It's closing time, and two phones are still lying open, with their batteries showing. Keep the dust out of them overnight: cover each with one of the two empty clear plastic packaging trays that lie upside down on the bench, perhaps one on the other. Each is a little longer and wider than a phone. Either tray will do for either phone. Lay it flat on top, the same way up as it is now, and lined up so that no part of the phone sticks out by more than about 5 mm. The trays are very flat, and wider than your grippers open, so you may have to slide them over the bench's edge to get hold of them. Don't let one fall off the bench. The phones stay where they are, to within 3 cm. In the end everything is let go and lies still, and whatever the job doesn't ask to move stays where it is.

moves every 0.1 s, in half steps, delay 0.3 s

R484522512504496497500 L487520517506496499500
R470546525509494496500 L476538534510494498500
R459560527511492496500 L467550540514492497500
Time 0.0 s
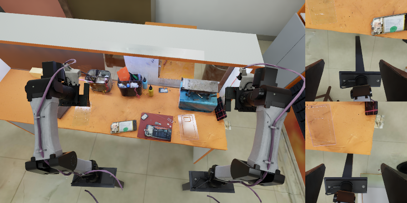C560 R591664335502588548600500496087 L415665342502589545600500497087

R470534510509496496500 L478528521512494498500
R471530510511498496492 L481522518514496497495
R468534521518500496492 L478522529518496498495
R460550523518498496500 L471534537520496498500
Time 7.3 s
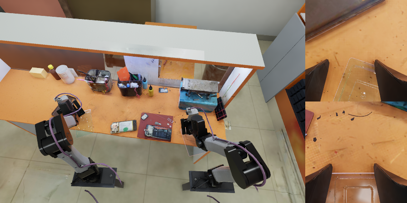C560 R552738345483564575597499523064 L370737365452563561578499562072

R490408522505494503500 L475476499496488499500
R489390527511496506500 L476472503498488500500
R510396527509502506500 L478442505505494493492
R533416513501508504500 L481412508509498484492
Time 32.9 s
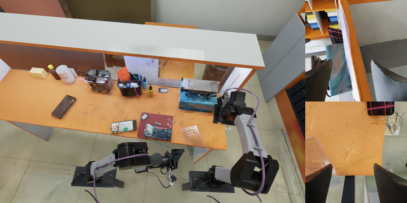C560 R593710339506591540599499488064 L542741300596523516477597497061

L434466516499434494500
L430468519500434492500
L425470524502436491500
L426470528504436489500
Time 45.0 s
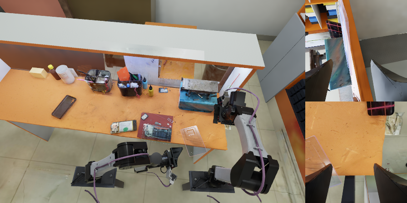C560 R593710339506591540599499488064 L541740304596522518478598497060

L503504487498510502500
L504502489498508500500
L504500491498506500500
L503500495
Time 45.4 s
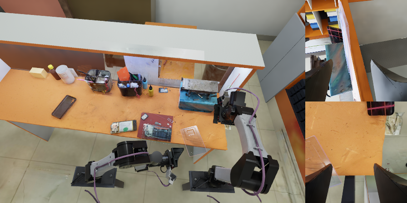C560 R593710339506591540599499488064 L542740303596523513478597498060

hold
hold
hold
hold
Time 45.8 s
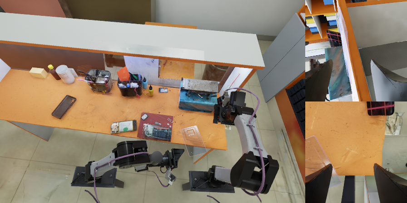C560 R593710339506591540599499488064 L543741301597523510477597498060

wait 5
L516496509500502498500
L532494518500504498500
L545494521500508498500
L547498519500510500500
L538504506500510500500
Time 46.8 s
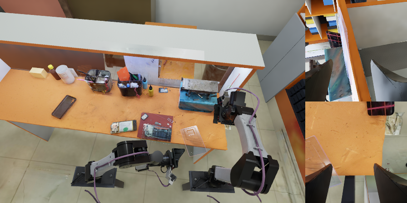C560 R593710339506591540599499488064 L544740302597523510477597498060

L528510496500508502500
L514522491501506504494
L506524491501504504494
L500524490501504504488
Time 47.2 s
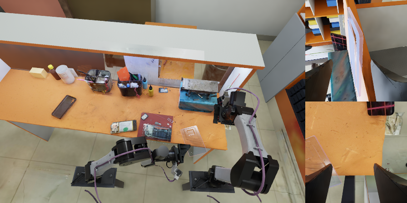C560 R593710339506591540599499488064 L552737307597521508479598498060

L500520490501504504488
L500518490501504504488
L500520490501504504488
L498516492501504504488
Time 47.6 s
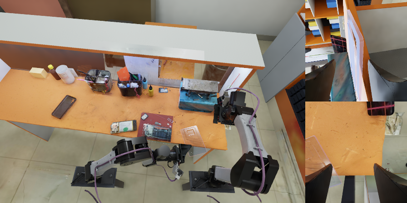C560 R593710339506591540599499488064 L553738307597521507479598498048

L498510492500502502488
L501502494500502500488
L499502496500500500488
L500502500500500500488
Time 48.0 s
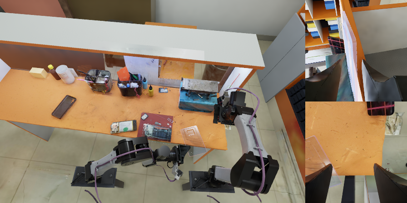C560 R593710339506591540599499488064 L553740306597522506478597498030

L500500500500500500490
L500500500500500500492
L500500500500500500494
L500500500500500500494
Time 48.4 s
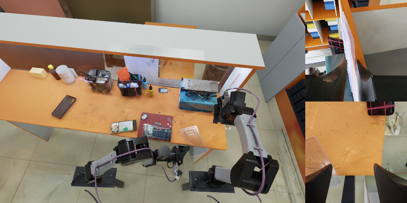C560 R593710339506591540599499488064 L553740306597523506477597498012

L500500500500500500495
L498502498498500502504
L498500500
L498498500
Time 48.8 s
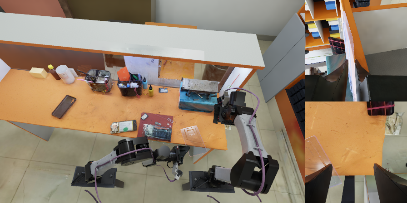C560 R593710339506591540599499488064 L553740306597522506478598499010

L498486498
L498474498
L494432499
L490392500
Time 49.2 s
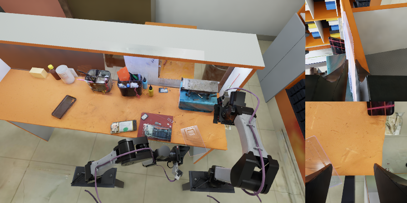C560 R593710339506591540599499488064 L553740306597522506478598499010

L485356499501500494500
L487338499502500489500
L489382498502500489504
L489430498502500491500
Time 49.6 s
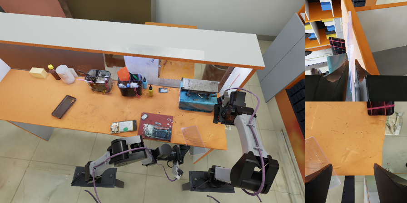C560 R593710339506591540599499488064 L553733306596527506473596498008

L489476498
L489492498
L489486498
L489486498
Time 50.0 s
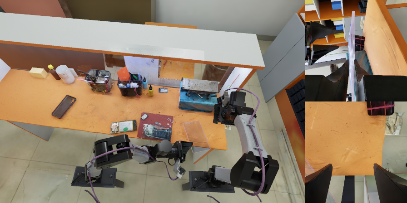C560 R593710339506591540599499488064 L553717306597524506477597499007

L492482500
L498480500
L498486500
hold
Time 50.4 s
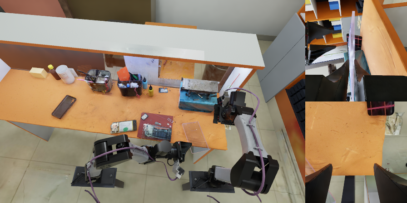C560 R593710339506591540599499488064 L552717306597524506476597498007

hold
hold
hold
hold
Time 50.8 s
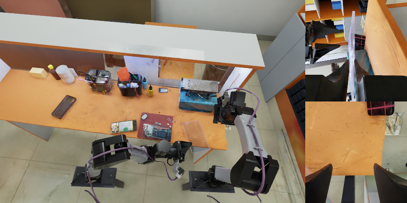C560 R593710339506591540599499488064 L552715306597523506477597499007

L472496512500486498500
L444494524501472496500
L448490527501470494500
L444488536501462494500
L433488541500456492500
L443490532499462494500
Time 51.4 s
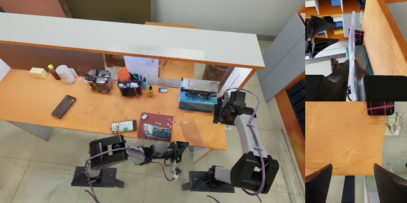C560 R593710339506591540599499488064 L546715306597523510478597498007

L440490533499458494500
L431488533501454494500
L441488529501460494500
L435490532501458494500
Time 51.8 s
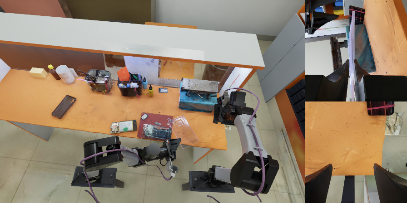C560 R593710339506591540599499488064 L537714311594520527480598496007

L425488534501454494500
L436492528501462496500
L430492529501458494500
L423494531501454494500
